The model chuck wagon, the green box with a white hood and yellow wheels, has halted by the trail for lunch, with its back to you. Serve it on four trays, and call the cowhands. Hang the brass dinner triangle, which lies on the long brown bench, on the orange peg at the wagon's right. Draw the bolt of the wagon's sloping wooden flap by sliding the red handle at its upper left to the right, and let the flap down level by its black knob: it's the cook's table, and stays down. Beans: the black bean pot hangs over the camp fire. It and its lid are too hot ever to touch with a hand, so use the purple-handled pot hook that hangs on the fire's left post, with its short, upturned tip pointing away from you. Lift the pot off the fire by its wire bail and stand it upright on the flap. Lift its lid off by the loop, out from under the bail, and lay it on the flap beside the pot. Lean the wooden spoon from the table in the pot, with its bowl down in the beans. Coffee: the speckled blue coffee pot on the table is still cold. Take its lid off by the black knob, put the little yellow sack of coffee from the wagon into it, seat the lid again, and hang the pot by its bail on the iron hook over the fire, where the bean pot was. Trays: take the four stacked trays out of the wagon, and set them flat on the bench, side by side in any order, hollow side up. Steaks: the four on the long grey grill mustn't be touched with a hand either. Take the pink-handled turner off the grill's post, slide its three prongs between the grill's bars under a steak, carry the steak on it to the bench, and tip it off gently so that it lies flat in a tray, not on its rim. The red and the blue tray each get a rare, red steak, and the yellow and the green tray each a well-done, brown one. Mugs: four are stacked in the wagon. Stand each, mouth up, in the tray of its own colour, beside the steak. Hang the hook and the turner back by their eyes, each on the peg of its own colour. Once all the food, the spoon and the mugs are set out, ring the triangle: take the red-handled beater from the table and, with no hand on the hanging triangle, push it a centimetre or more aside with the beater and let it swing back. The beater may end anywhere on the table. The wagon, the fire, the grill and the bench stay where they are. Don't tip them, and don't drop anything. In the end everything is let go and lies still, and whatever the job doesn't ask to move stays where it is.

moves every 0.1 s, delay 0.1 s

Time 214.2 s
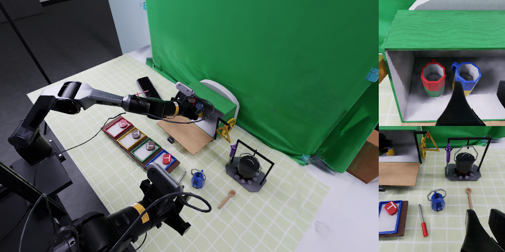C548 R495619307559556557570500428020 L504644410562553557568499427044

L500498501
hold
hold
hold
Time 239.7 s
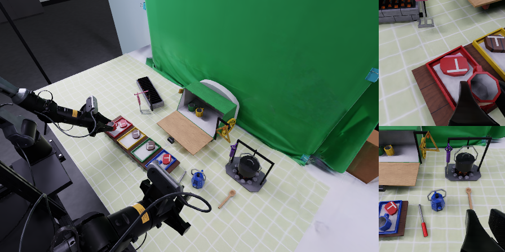C548 R495619307559556557570500428020 L415658396572564526534500406032

L501509499
L501506498
L501503498
hold
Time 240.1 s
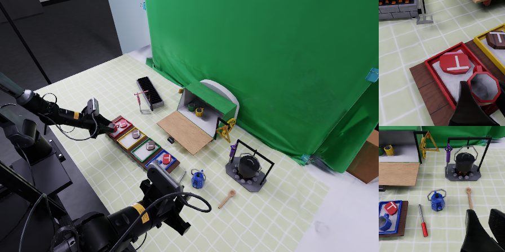C548 R495619307559556557570500428020 L416660396572564526534500406032

hold
hold
hold
L500501499499500500514
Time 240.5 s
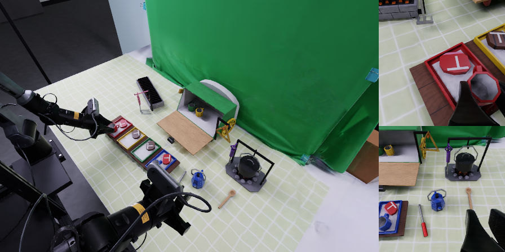C548 R495619307559556557570500428020 L416660396572564526534500406032

L500501499499500500513
L500500499500500500508
hold
hold
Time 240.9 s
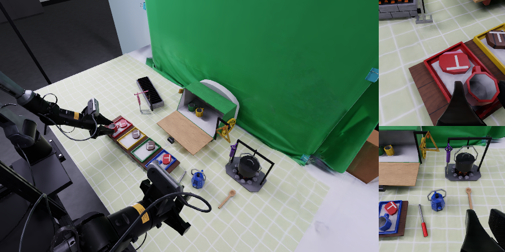C548 R495619307559556557570500428020 L416661395572564526534500406043

hold
L500488500
L500477500
L500469500
L502465501
L516475503498500503500
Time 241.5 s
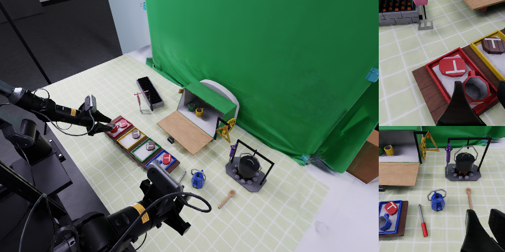C548 R495619307559556557570500428020 L415654395572564526534500406043

L531486505495500506500
L541493507494501507500
L533497505495501506500
L532498505496500505500
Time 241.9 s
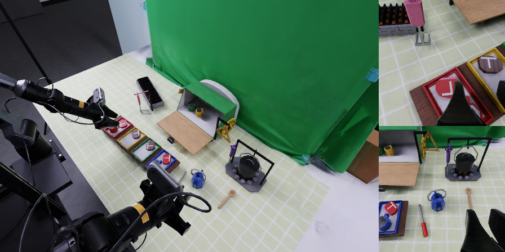C548 R495619307559556557570500428020 L424650397569569523534498406044

L536499505496499506500
L542498506496499506500
L533498505497499505500
L533498506498498504500
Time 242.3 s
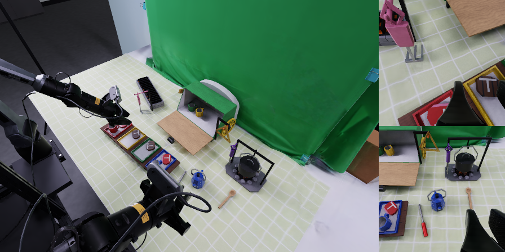C548 R495619307559556557570500428020 L436650399564574520535495406044

L536498507499497504500
L542497508499497505500
L532496507500498504500
L532497507501497503500
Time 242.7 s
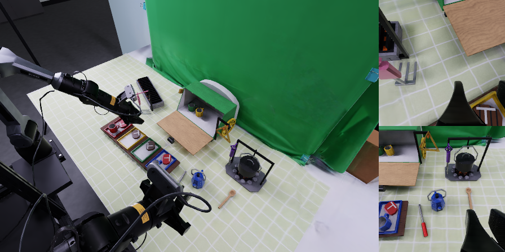C548 R495619307559556557570500428020 L448651401560577520537495407044

L535497508501496503500
L541497509501495503500
L531496508502496502500
L531496508502495502500
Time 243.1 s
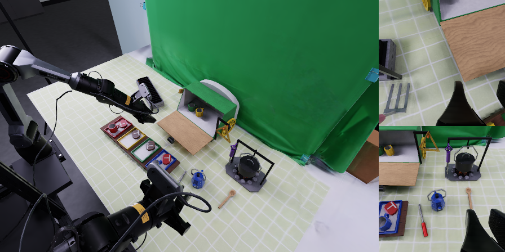C548 R495619307559556557570500428020 L460651402557579522541496409044

L535496509503494501500
L541495510503493501500
L531495508503495500500
L531495508503494499500
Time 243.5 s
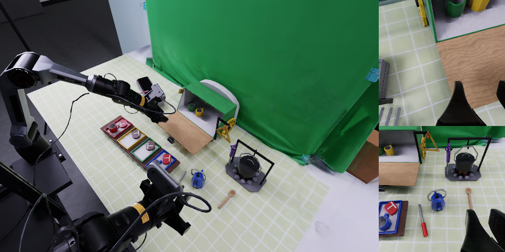C548 R495619307559556557570500428020 L472652404555579527545499411044

L535494509504492498500
L541493510505491498500
L528493508504493499500
L528493509504492497500
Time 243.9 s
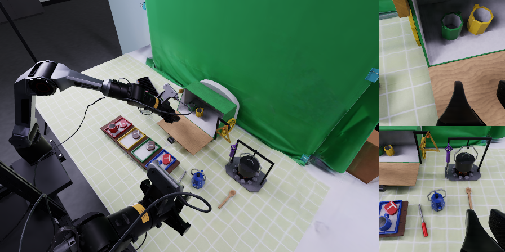C548 R495619307559556558570500428020 L484652406554577533552501414044

L529493510504491496500
L531493510504491495500
L523493507504493496500
L519492507503493496505
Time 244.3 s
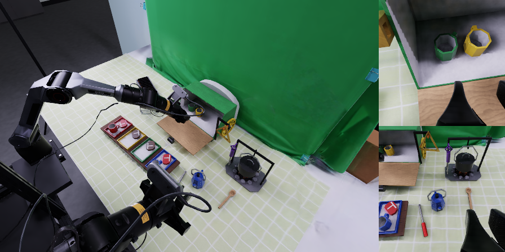C548 R495619307559556558570500428020 L494653408554574540558501419044

L516491507503494496505
L514491507503494496500
L512491506503495496500
L510491505502495497500
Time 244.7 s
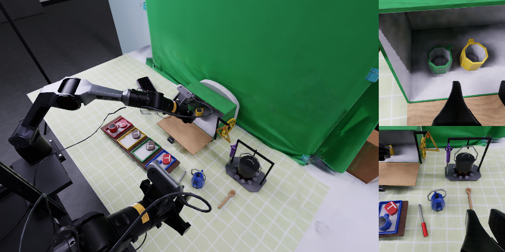C548 R495619307559556558570500428020 L500653409555571544562501422048

L509491505502496497500
L508490504502496497500
L508491505502496497500
L507491504502496497500
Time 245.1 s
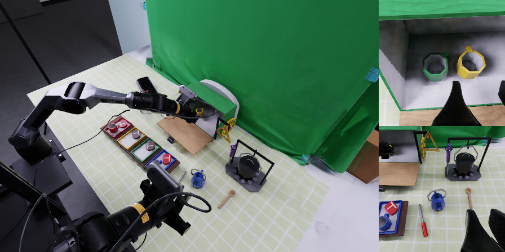C548 R495619307559556558570500428020 L503653410555569547565500424048

L504491504502497498500
L501491504502497499500
L500490503
L499490503
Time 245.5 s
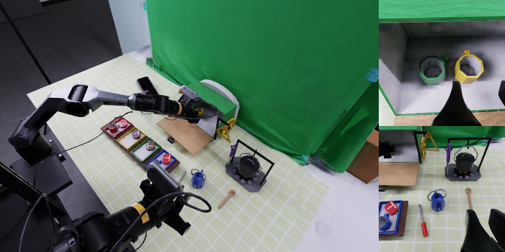C548 R495619307559556557570500428020 L504654410555568548566499425048

L499490503
L499490503
L500491502
L500493501
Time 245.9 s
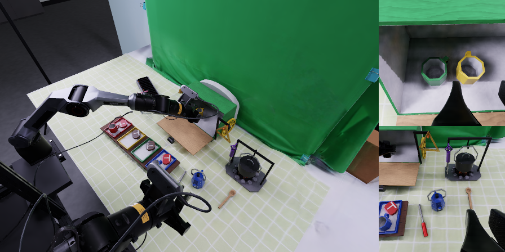C548 R495619307559556558570500428020 L504653411555568549567500426048

L500495500
L500497500
L500497500
L500497500
L500497500
L500498500
hold
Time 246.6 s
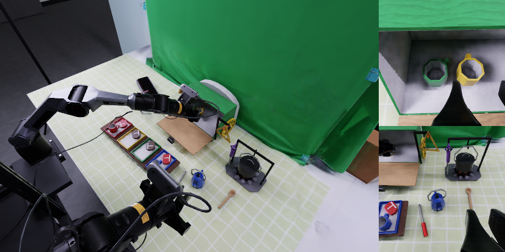C548 R495619307559556558570500428020 L504652411555567550567500426048

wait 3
L502510503
L503519506
L505518508
L507516509
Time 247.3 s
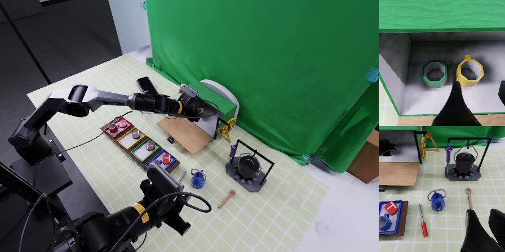C548 R495619307559556558570500428020 L505652411555567550567500426048

L508511510
L508507511
L506508511
L505510511
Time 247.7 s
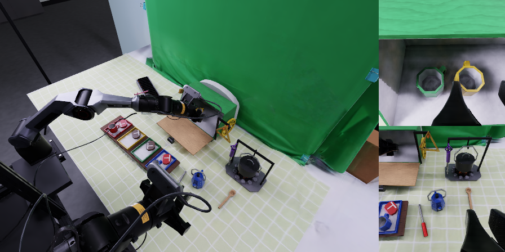C548 R495619307559556558570500428020 L508653413557565550567499426048

L502512510499500502494
L499512510499500503494
L498512508
L499510506
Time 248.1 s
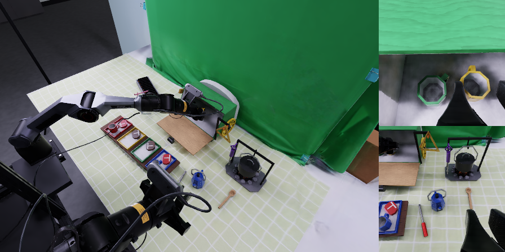C548 R495619307559556558570500428020 L509654415557566550567499426043

L499509504
L498509503
L498509503499500502495
L498510502499500502495
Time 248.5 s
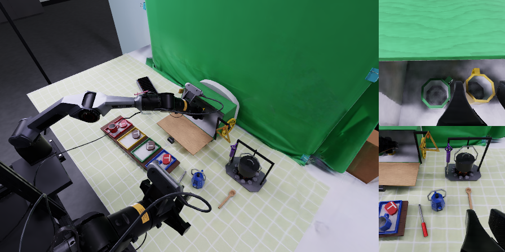C548 R495619307559556558570500428020 L509654416556566550567499426042

L498509502
L499506501
L499503501
hold
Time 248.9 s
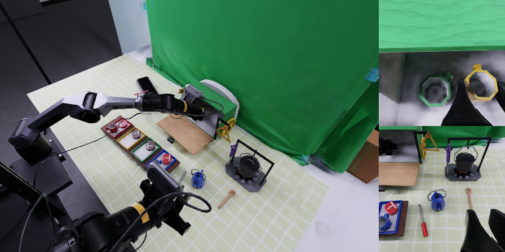C548 R495619307559556558570500428020 L509656416555567549567500425038

L500500501500500499486
L500500500500500499486
L500499500500500499493
L500499500500500500493
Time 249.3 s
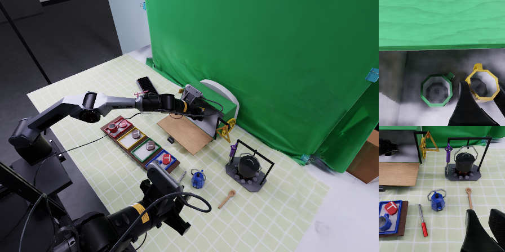C548 R495619307559556558570500428020 L509657416555567549567500425032

L500499500500500500493
L500492500
L500484500
L500485500
L500489500
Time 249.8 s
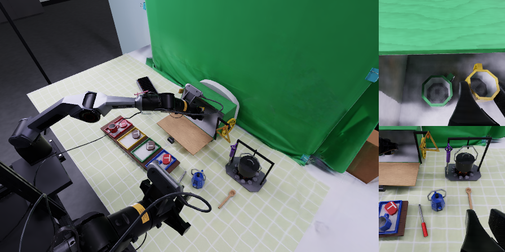C548 R495619307559556558570500428020 L509655416555567549567500426032

L500494500
L500495500
L500495500
L501495500
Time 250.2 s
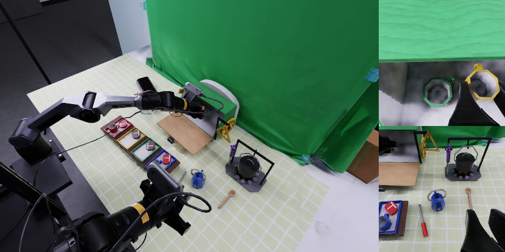C548 R495619307559556558570500428020 L509654416555567549567500426032

L501495500
L501497500
hold
hold
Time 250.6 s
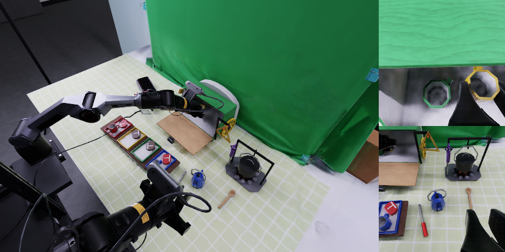C548 R495619307559556558570500428020 L509652416556567549567499425032

hold
L493498493
L485494485
L477489479500501500490
L476481471500503498490
L484482475500504497504
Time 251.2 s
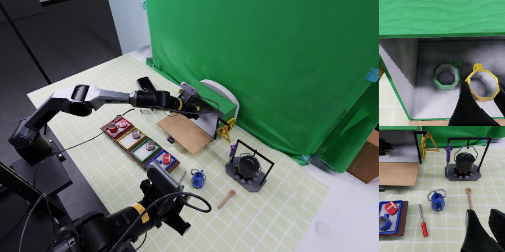C548 R495619307559556558570500428020 L502652414552570549567502426031

L480488477499507500500
L473494479498511503490
L475497483498510503490
L473498482497512503490
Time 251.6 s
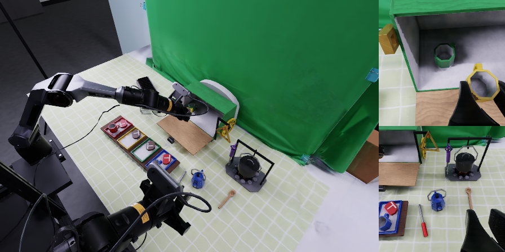C548 R495619307559556558570500428020 L494649407554571545562502422032

L468499482496513503490
L468500483496513503504
L467500483496513502500
L465501482496513501490
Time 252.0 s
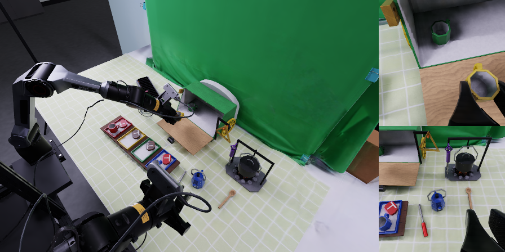C548 R495619307559556558570500428020 L483648401556576534551501414032

L464501482496513500490
L463501482497512499490
L462501481498511498490
L462501481498511497504
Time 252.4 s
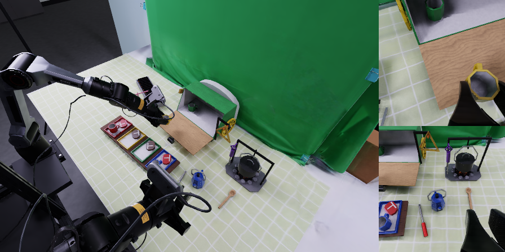C548 R495619307559556558570500428020 L471649397558578524539499408032

L461501481498511496500
L461500481499510495490
L461500482499509494490
L462500482500509494490
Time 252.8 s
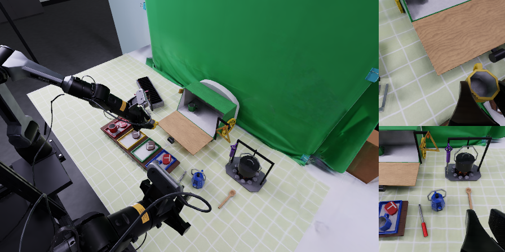C548 R495619307559556558570500428020 L457649391562577515528496404032

L462501482502509493490
L464501484502507493490
L475500488501505495504
L479499490502504495500
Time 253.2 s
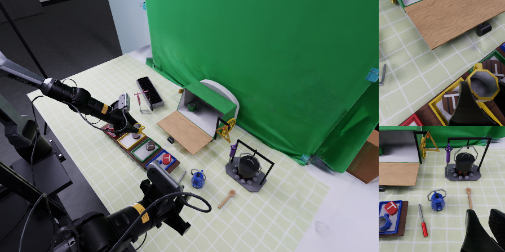C548 R495619307559556558570500428020 L444650386567573510519496402032

L481499491502504495490
L482500490503504495490
L484500491502503496490
L487500492502503496490
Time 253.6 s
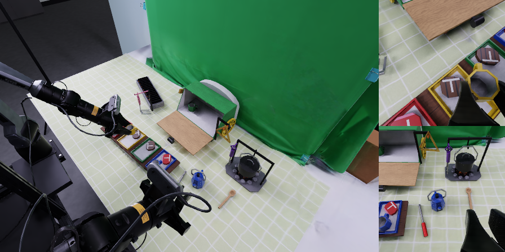C548 R495619307559556558570500428020 L438650384570571509515498401032

L489500493502502497504
L491500493501502497500
L491500493501502497490
L491500494501502497490
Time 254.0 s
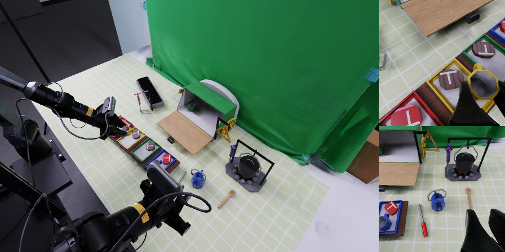C548 R495619307559556558570500428020 L434650382572569509513500401032

L491500494501502497490
L494500495501501498504
L496500496
L498500497500501499490
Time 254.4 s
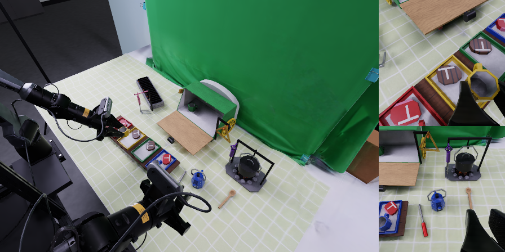C548 R495619307559556558570500428020 L432650381573568509512500401032

L498500498
L498500498
L498500498499500499504
hold
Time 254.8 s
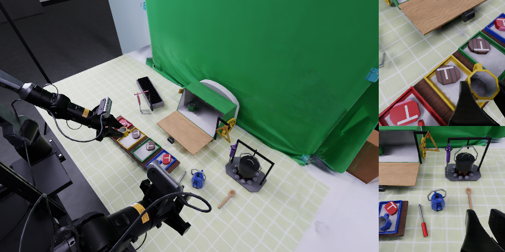C548 R495619307559556558570500428020 L432650381573568508511500401032

L499500499500500499490
hold
hold
L501500499500500500504
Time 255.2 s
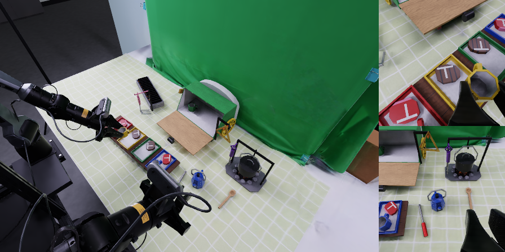C548 R495619307559556558570500428020 L432650381574567508511500401032

hold
L500500500500500500490
hold
hold
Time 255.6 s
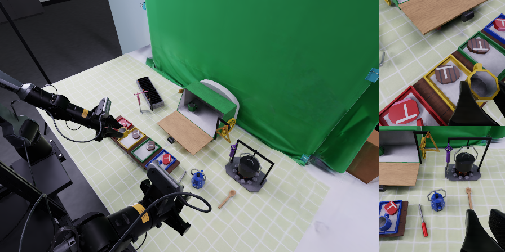C548 R495619307559556558570500428020 L432650381574567508511500401032

L501509500
L502516500500500500504
L502521500
L501520499500501501490
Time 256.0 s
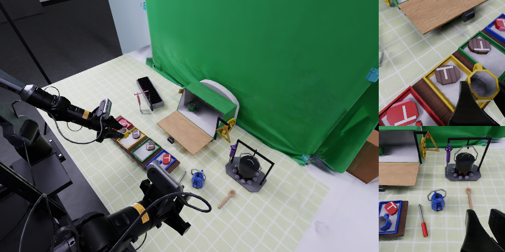C548 R495619307559556558570500428020 L432652381575566509511500401032

L501517499
L501515499500500501504
L500514500
L499513499500500501490
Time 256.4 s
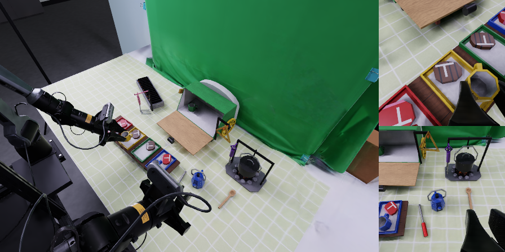C548 R495619307559556558570500428020 L433656381575566508511500401032

L499513500
L499513500500500502504
L499510500
L498507499500500502490
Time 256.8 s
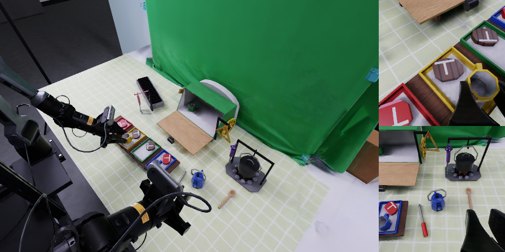C548 R495619307559556558570500428020 L433659381575566508511500401032

L498505499
L498505500499500501504
L498505500
L498505500499500501490
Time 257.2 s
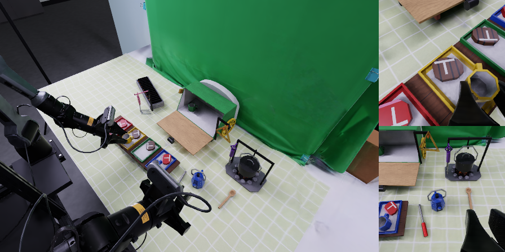C548 R495619307559556558570500428020 L433659380575566508511500401032

L498504500
L499502501500500501504
hold
L500501500500500500490
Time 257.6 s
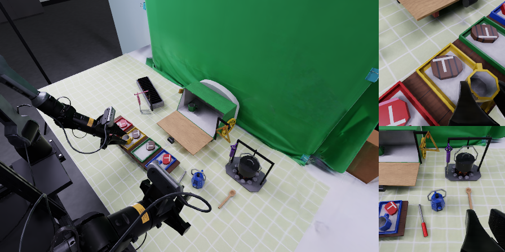C548 R495619307559556558570500428020 L433660380574567508510500401032

L500501500500500500514
L500500500500500500514
L500500500500500500508
hold
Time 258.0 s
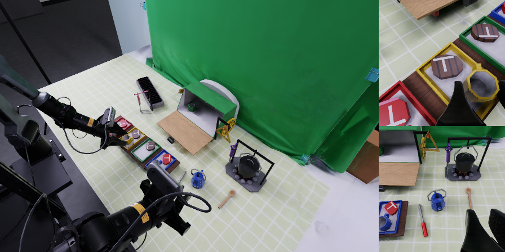C548 R495619307559556558570500428020 L433660380574567508510500401044

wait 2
L500477500
L500454500
L513459509498497502500
L526476517497494504500
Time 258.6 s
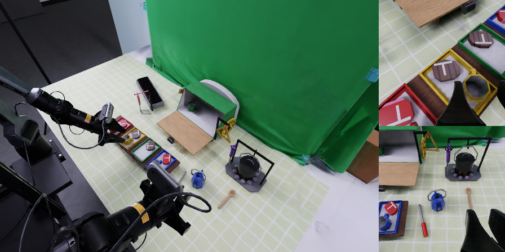C548 R495619307559556558570500428020 L433653380574567508511500401044

L532491521495491505500
L535498523495491506500
L536499523496491506500
L535499523496491505500
